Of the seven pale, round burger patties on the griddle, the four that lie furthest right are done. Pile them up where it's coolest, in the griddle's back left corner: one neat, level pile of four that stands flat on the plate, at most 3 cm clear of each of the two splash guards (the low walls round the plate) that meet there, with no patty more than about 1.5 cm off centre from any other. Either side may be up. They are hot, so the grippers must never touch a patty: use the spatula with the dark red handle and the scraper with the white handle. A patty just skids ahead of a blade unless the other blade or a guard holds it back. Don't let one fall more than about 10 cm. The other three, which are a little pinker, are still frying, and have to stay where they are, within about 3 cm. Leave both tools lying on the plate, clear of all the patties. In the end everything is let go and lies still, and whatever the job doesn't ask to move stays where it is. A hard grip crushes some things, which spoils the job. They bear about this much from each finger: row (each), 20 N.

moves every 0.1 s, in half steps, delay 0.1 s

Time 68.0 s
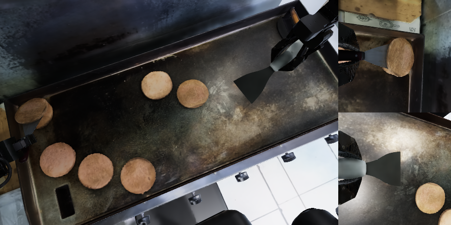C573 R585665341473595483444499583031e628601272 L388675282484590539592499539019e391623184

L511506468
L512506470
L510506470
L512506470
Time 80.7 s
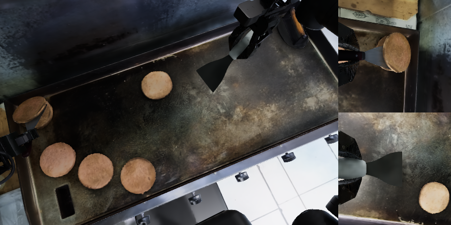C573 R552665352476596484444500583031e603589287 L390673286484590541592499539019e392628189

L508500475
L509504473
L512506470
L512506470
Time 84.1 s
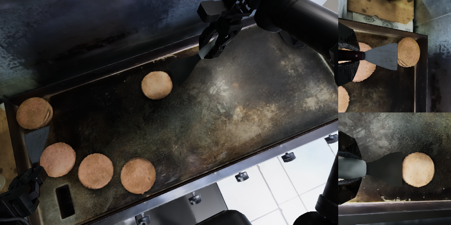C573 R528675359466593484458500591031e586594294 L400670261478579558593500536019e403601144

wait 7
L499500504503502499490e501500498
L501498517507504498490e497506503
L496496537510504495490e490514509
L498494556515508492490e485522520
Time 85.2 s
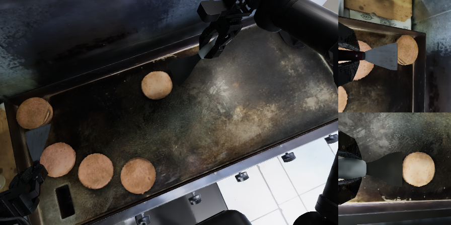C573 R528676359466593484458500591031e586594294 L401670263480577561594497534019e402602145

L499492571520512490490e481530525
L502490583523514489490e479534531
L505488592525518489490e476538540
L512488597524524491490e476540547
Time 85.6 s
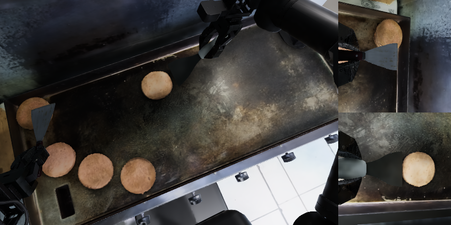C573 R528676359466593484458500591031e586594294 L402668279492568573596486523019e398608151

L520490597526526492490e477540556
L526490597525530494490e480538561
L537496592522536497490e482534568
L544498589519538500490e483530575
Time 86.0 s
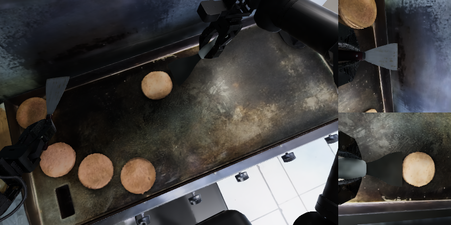C573 R528676359466593484458500591031e586594294 L407666299513553583598479498019e394616162

L554508577516542503490e487526578
L561516563513544506490e493522578
L564526549509546510490e497516579
L565528539506548513490e501510578
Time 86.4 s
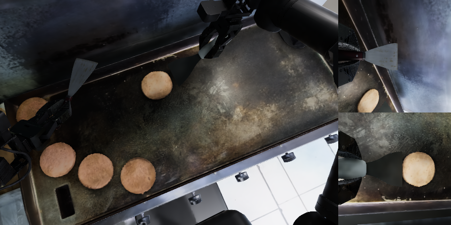C573 R528676359466593484458500591031e586594294 L420668314539545580592484464019e391621178

L563536527501548515490e504504577
L556538515498546518490e507498574
L546542503496544520490e509496566
L535542495496540520490e511494561
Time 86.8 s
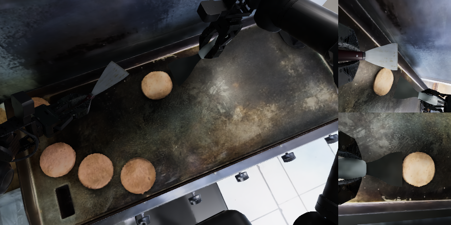C573 R528676359466593484458500591031e586594294 L433676317560551562574494433019e392622194

L526540492494536519490e512492553
L516536489492532518490e512490546
L508526490493524515490e511492537
L503520492494516511490e507494523
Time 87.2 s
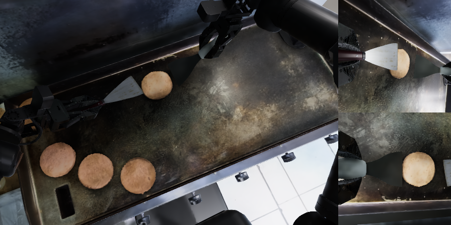C573 R528676359466593484458500591031e586594294 L439684315566562543555499417019e395621204

L499512496497510508490e504496514
Le503498505
hold
hold
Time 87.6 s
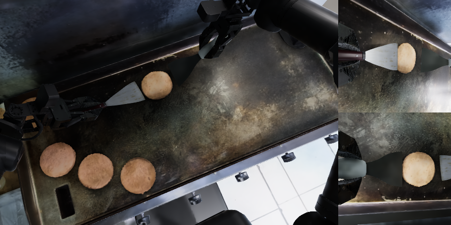C573 R528676359466593484458500591031e586595294 L439686314566565538550500413019e395620207

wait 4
R502512501 L498512499
R503524499 L498524499
R503530499 L499534497
R503526497 L499532497
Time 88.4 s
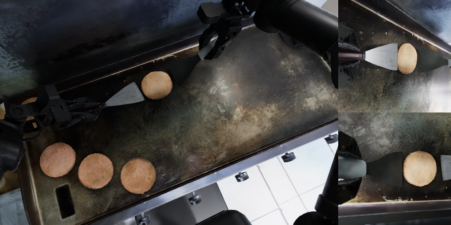C573 R528678359466593484458500591031e586596295 L439689314566565538550500413019e396621207

R504522499 L499522497496498505490
R503516499 L501516498492498512490
R491510495 L513506504495500509490
R480504491 L520502511
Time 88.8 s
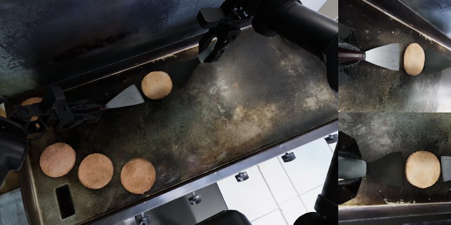C573 R528682359466593484458500591031e586597295 L439692314562569536550500414019e396621209

R471500486 L522504510
R469498485 L521502511
R469496485 L523500512
R467496485 L523500512
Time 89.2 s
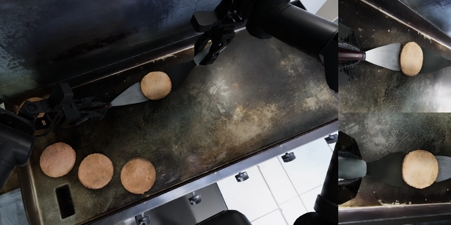C573 R524683357466593484459500591031e585596295 L443693317562570536550500414019e397621212

R476496490 L514498509
R476494490 L516498510
R474496489 L520498511
R467496487 L525498513
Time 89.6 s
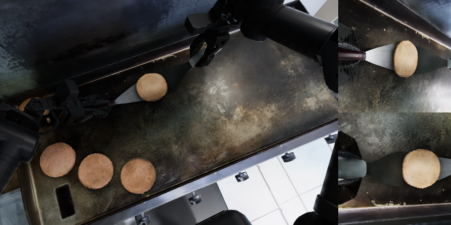C573 R520683355467593484459501591031e583595295 L446693319562570536550500414019e398621214

R467496487 L523498512
R467496485 L525498513497500501490
R467494485 L523500514
R478494490 L516498510
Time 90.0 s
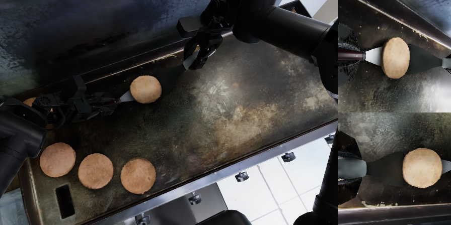C573 R514683353466593484459501591031e581594295 L451693321561571535550500414019e400621217

R496480499 L503486503508500488490
R511464506 L496472501513500479490
R521428513 L489452496513498475490
R528400518 L494428498513498475490
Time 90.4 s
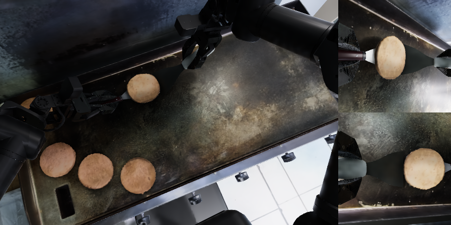C573 R514679352467593483458502591031e581592294 L452689321568563539549500413019e399622215

R517428518 L496450501509498486490
R504472512 L497484501
hold
hold
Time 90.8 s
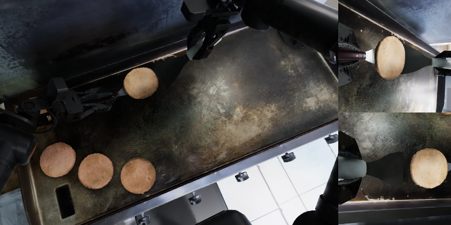C573 R517668354466593484458500591031e583588293 L451682321572555542550500413019e397623211

hold
L494498500501496498490e496500492
L470496496503486497490e490500473
L438496490503474497490e480498445
L408500480501460496490e474494420
L387500466503450497490e476492397
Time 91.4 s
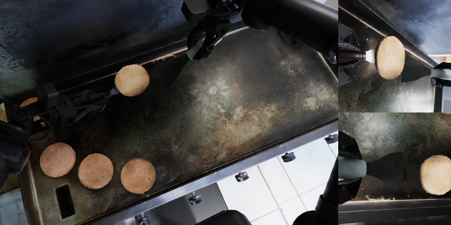C573 R517668354466593484458500591031e583588293 L440680320564552556565501424019e394622200

L370500448503444497490e480490377
L361500430501440496490e490490366
L362500414499436497490e502488361
L370504397496436499490e515488360
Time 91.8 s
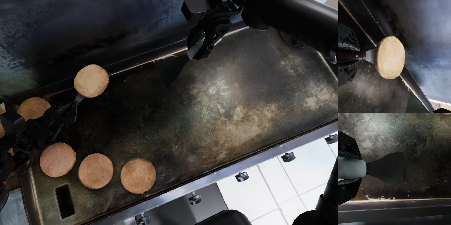C573 R517668354466593484458500591031e583588293 L414680310539550578589501455019e392620178

L386504386496440499490e528488366
L402506383496444499490e538488375
L422506385494450500490e543492392
L443502401494458500490e542492413
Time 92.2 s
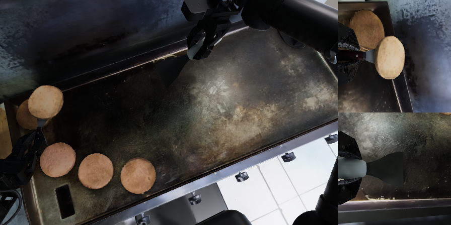C573 R517668354466593484458500591031e583588293 L390682287502552585600500498019e397618153

L464500425496470499490e536494436
L484502454498484499490e523496463
L496502482500494500490e510498484
L501502496
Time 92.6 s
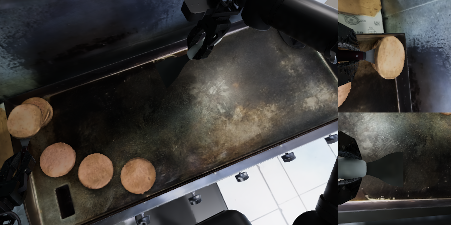C573 R517668354466593484458500591031e583588293 L383682274486554583599500517019e403617141

hold
hold
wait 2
L499496508492494497490
L500492519485490495490
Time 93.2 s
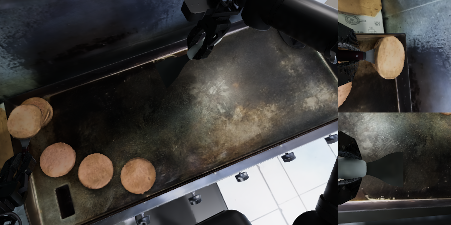C573 R517668354466593484458500591031e583588293 L383683273484557580598499520019e402617142

L503476535484490497490
L499476527490494499490
L501478528490494499490
L497484527484488497490
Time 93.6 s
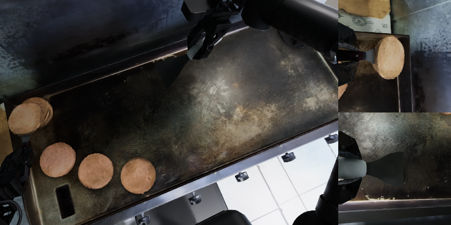C573 R517668354466593484458500591031e583588293 L384681277481565573597498526019e398617149

L503476535485490495490
L499478527491494497490
L497480527490494499490
L499484527486490497490
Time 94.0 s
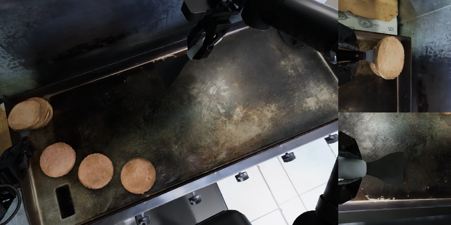C573 R517668354466593484458500591031e583588293 L384679282479574564594499533019e394616160

L503478535485490495490
L500482525489494496490
L493468527483498494490
L489458526472500489490
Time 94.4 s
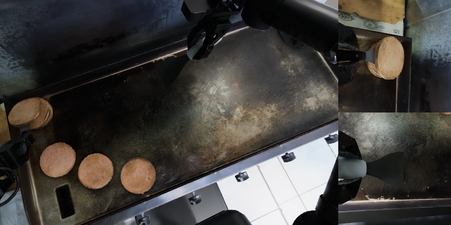C573 R517668354466593484458500591031e583588293 L384677285478582553592500539019e392615173

L496458518482500492490
L502474494492498497490
L508492477494500498490
L509496473495502496490
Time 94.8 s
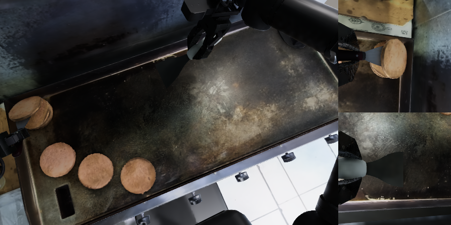C573 R517668354466593484458500591031e583588293 L384671286482589542592500540019e391612184

L510496472492502497490
L509496473492500497490
L510498476
L509502473
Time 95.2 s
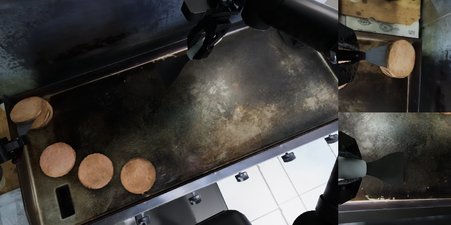C573 R517668354466593484458500591031e583588293 L386671281484591538592500539019e391612182

L511502472
L511502472
L511502472
L511502472
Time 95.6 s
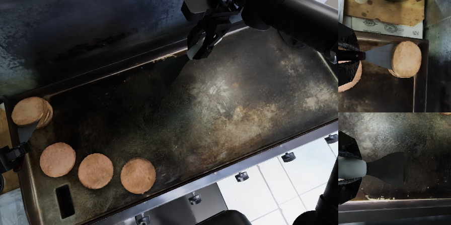C573 R517668354466593484458500591031e583588293 L388671275484591538592500539019e391613176

L510502476
L510506476504500501490
L511508474506500502490
L511510472506502502490
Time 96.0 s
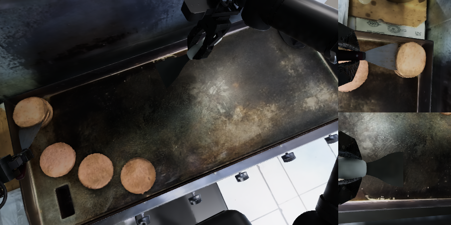C573 R517668354466593484458500591031e583588293 L390672270483590540592499540019e392614170

L513510475506502502490
L509508480
L509508480503500503490
L510508478
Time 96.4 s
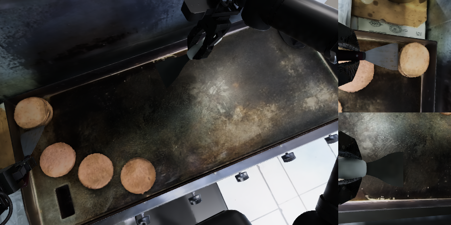C573 R517668354466593484458500591031e583588293 L391673266482588544592500539019e394615162

L513510475504502501490
L509510480506500502490
L509510480
L510508484502502501490
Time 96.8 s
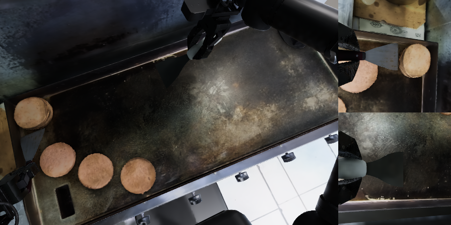C573 R517668354466593484458500591031e583588293 L393674262480586547592500540019e396616155

L511474485515506505490
L519442481528508511490
L512454489520504509490
L505482497508502503490
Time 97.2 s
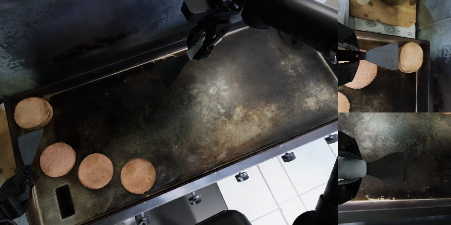C573 R517668354466593484458500591031e583588293 L396669259478580557593500537019e400617145

hold
hold
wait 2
R499506497499500504490 L508506509502504501490
R499510497 L513512517504508501490
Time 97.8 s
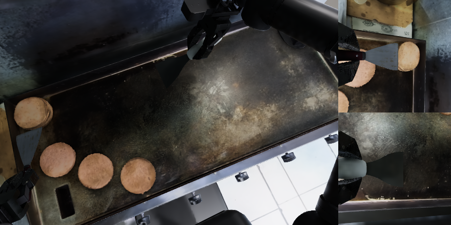C573 R517668354466593484458500591030e583588293 L396668259478578559593499536019e401618144

R501516496496500505490 L519516519504510499490
R502518494496500507490 L518516521504512499490
R503518497496500507490 L518516521503510499490
R503516497496500505490 L518514521503510499490
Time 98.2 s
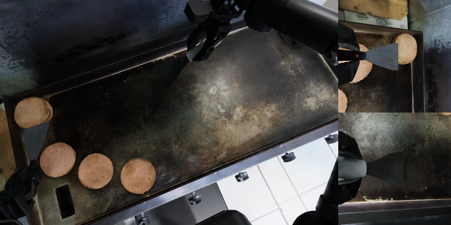C573 R517670353462591483457499590030e585590293 L399670263482576563596499529019e401618144

R501516498496502505490 L520516522504510499490
R502512501 L513512513503506499490
R503512499499500504490 L515514511501508498490
R501512498498500506490 L515514518504510499490
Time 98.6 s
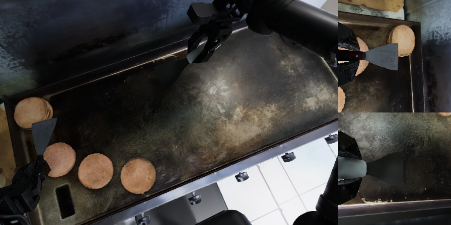C573 R517673353459589481458500591030e586593294 L402672267486574566597498523019e400619145

R503516497496502507490 L519518519504510499490
R501518496496502507490 L520520517503510499490
R503518499496500505490 L521520520503510499490
R503516499496500505490 L519518519503510499490
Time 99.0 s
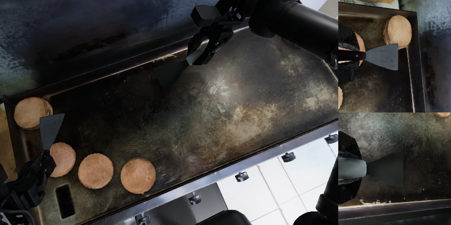C573 R517675352455587480457499591030e588595294 L405675271491571569599497516019e400619147

R503516499496502505490 L519518519503510499490
R502512501 L511514512503506499490
R500512500498500506490 L513514511503506499490
R501512498497500508490 L516516516503508499490
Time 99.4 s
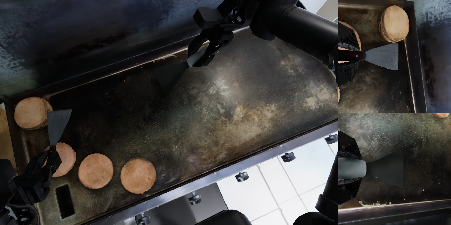C573 R517677352453585478457499590030e589597294 L407677274495570572599497510019e399619149

R505518497496502505490 L519520519503510499490
R503516499496502505490 L517520518504510499490
R501516498496502505490 L517520518504510499490
R503516499496502505490 L519520519503510499490
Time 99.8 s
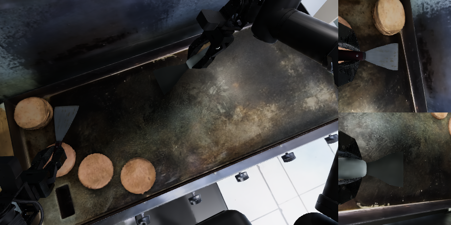C573 R517680351449583477458499591030e590601295 L411680279501566575600497502019e398619151

R503516499497500508490 L519518519503510499490
R502512501 L513514511501506498490
R504514499497502503490 L511516510501506498490
R501512498496502505490 L515516518504508499490
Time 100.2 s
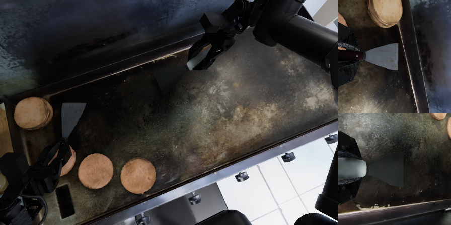C573 R517682351446580475457499590030e591603295 L413682282505565576600496497019e397619153

R503516499496502505490 L517518518504510499490
R503518499496500505490 L520520517503510499490
R501518498496500505490 L517520518503510499490
R501518498496502505490 L519520519503510499490
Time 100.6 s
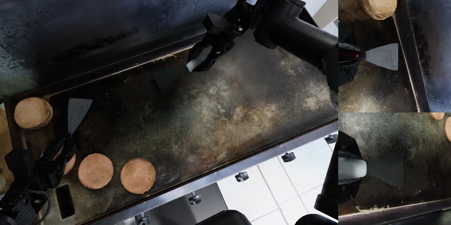C573 R517685351443578474458499591030e591606295 L416685286510562578599496490019e395619156

R501516496496500507490 L517520518502510501490
R503512499 L511514510502506501490
R504514499497502503490 L511514512503506499490
R501514498498502506490 L514518515503508499490
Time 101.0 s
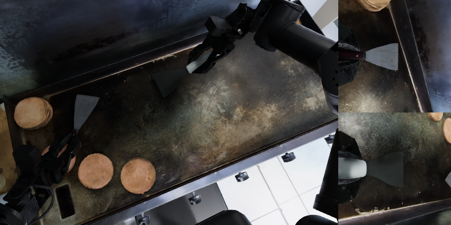C573 R517687350440575472457499590030e591609296 L419687290515560578599497484019e394619160

R503516499498502506490 L517520518503510499490
R505518497496500505490 L519520519504510499490
R503516499496500505490 L517520518504510499490
R501520498496502505490 L518522516503510499490
